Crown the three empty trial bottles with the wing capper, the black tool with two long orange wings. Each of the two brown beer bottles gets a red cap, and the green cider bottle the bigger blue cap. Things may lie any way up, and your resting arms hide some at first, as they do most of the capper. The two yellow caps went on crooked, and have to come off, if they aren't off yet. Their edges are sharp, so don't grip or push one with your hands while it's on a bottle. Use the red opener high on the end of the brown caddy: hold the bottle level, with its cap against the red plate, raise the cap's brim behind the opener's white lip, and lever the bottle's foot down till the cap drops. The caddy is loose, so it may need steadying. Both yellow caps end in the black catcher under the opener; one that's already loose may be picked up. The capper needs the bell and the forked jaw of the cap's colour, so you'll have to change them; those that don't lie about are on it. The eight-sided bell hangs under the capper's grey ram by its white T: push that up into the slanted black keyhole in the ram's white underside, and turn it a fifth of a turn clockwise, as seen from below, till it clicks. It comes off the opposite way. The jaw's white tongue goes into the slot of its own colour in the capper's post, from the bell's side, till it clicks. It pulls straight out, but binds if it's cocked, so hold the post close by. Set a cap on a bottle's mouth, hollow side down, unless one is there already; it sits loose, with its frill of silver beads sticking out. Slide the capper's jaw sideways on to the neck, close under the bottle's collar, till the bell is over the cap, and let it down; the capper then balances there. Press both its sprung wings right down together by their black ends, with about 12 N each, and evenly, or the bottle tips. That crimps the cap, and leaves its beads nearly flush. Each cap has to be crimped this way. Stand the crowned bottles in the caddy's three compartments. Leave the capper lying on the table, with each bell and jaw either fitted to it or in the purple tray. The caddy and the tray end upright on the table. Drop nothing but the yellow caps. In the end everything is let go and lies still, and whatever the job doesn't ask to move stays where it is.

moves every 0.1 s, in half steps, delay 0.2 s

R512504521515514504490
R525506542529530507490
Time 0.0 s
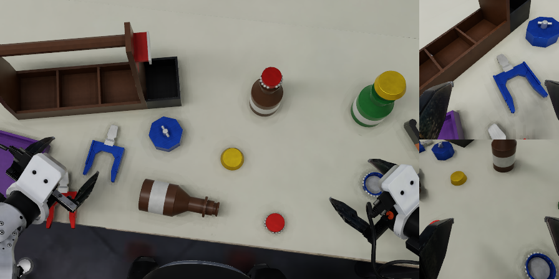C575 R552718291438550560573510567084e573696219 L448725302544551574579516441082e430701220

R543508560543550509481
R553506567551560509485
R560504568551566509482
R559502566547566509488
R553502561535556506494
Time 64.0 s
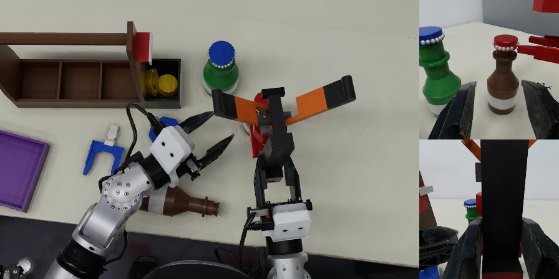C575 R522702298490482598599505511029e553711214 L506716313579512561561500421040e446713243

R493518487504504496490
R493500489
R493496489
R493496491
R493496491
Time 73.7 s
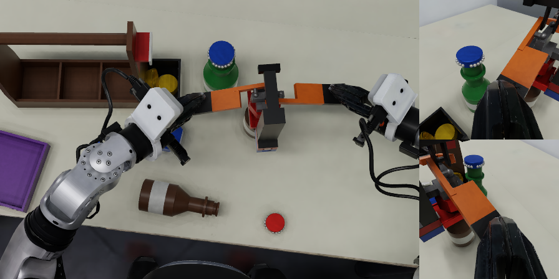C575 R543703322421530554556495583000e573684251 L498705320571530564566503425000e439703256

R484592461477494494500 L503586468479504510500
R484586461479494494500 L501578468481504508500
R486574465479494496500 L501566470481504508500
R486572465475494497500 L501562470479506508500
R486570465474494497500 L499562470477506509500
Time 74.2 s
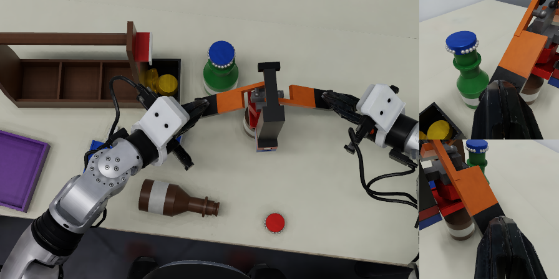C575 R542709321422531555555492583000e572686250 L499711319571530564565506425000e439704254

R488570465474494497500 L499560470477504509500
R486568465474494497500 L499560470475504509500
R486568467474494497500 L499560470475504509500
R486568467474494497500 L497562470475504509500
R488568465474494497500 L499560470475504509500
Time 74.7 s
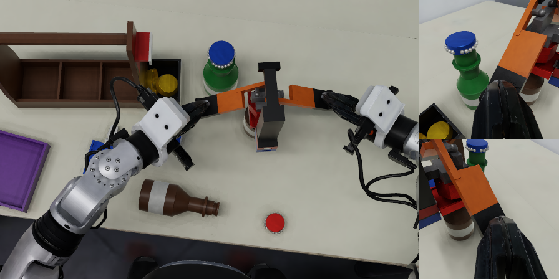C575 R542710321422531555555491583000e572686250 L499711319571530564565507424000e439704254

R493544475474494499500 L496536478477502507500
R498518484476496499500 L495512487479502506500
R509478491481500506500 L485474490484496500500
R516440498492506515500 L479438492493492491500
R508430501498508518500 L483426496501490486500
R499424506506508519500 L490420501508492485500
R488432505508506517500 L498428502511492487500
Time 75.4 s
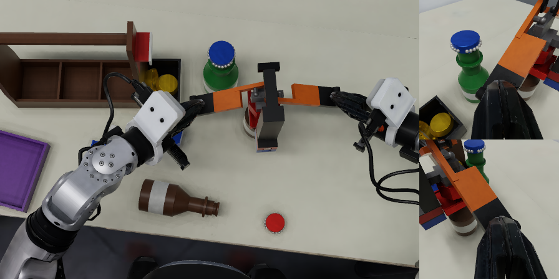C575 R545705321423534554557499582000e574683250 L497706318569535563567501426000e439703256

R485430506508506517500 L504430504511494487500
R478432504508504517500 L515430504511494487500
R470432503508504519500 L521432504511496487500
R456428499510504521500 L538430502513494487500
R443422496512504523500 L553426502517494486500
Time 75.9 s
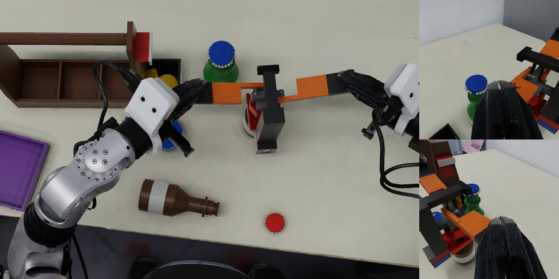C575 R544689323423520560561500579000e576679248 L499689320569521570571501430000e443701262

R463432494508502517500 L532434499509496493500
R487442495501500510500 L506448497
R493482475498506504514 L489468475496500500514
R487514449500514502508 L489480453496502498507
R470552423500522504513 L492492428498506500507
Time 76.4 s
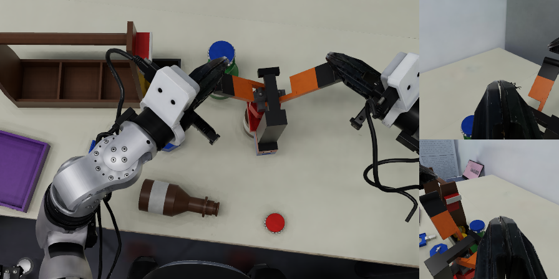C575 R537674323424508564564500577002e577678246 L505673321567510573574503432001e451698270

R456550412509528505508 L493496418500508502500
R448566409511538505520 L496532408500512502521e468526465
R446572409517546504516 L499562400498516502519e450552431
R450580425516548502523 L505564429500514500516
R453588439514548501516e448592445 L515544456502514498507
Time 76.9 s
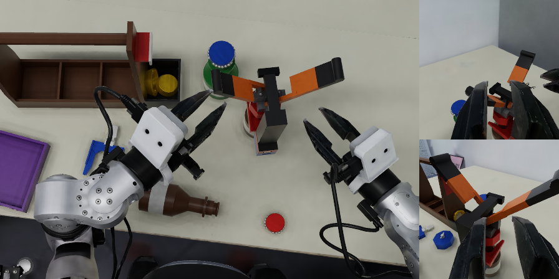C575 R533691306442509581581503558027e579684227 L503675307569511572572501431023e453700269

R456610460510552499514 L501544494502504500508e479534436
R455632471506556499508 L496552504500500504506e450522425
R461622492502548498500 L505550506504504502507
R464598506499534494500 L515544504506508495500
R474556505500516496500 L510562517504506498500
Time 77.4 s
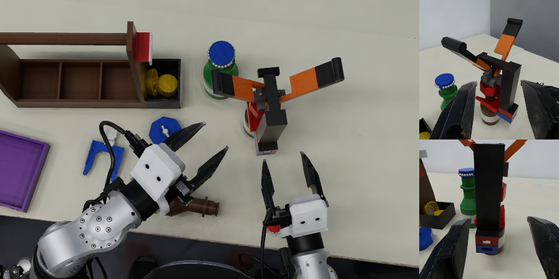C575 R526713299482499598598502518052e564705216 L503687300573513567568500427040e446710253

R481528494 L511572525502506500500
R484510486 L512590537502506500500
R480502486498496504500 L515602545502508500500
R481504488496496504500 L513598545
R481504488496496504500 L512584541
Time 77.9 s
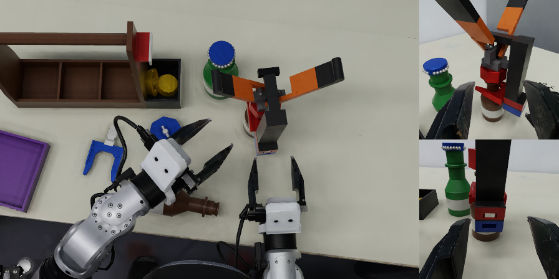C575 R525722301495499600600498505052e555712218 L505703306575512565565500424043e443711242

R485500490 L508548521
R491500493 L505522506
R496500496 L503502494
L503498494
L505498493
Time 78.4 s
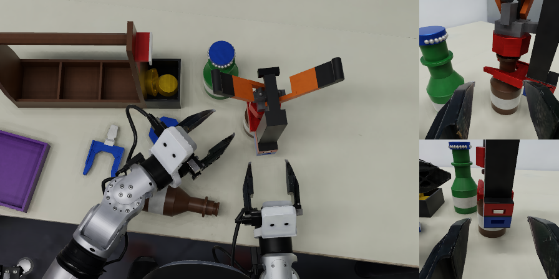C575 R523723299493500600600500507052e555712217 L506716313576512564564502423043e446713243

L505498493
L503498494
L502498496
L502496498
hold
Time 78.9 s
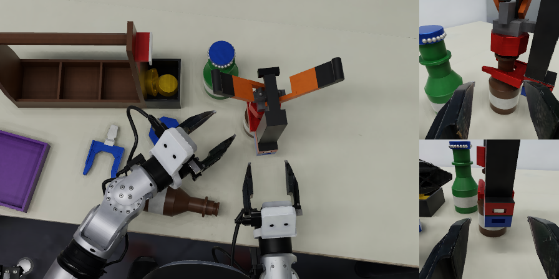C575 R523723299493500600600500507052e555712217 L506717313577512563564501423043e446713243

hold
hold
hold
R499500530500494504500
R499498562501490510500
R503504564499494510500
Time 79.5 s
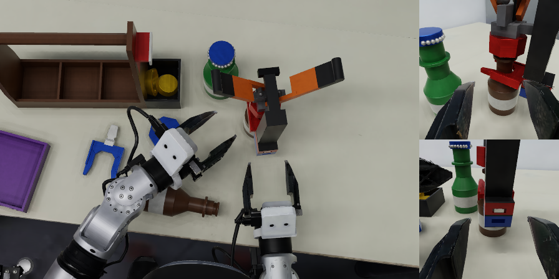C575 R522722300492499600600500508052e554712218 L507716312577511563563501423043e446713242

R505508546499498506500
R505508526
R506502517
R505500510500502500460
R505498508500502500460
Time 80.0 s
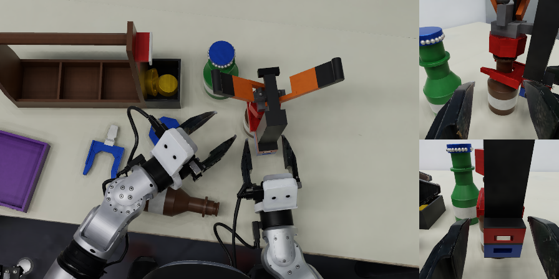C575 R522723309488499599599503512052e554713225 L507716312577512563563501423043e446713242

R505500506500502500463
R505500506500502500472
R505500506500502500471
R505500506500502500471
R504488504
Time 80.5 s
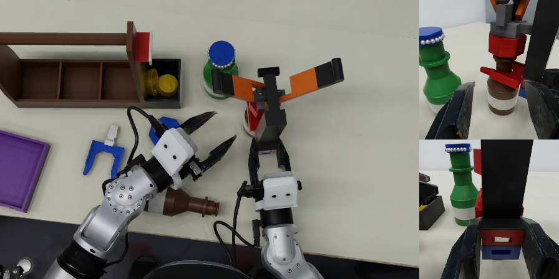C575 R522723310488499599599504512030e553713226 L507716312577512563563501423043e446713242

R502478502
R500468500
R500460502
R500466502
R498474502506500503490
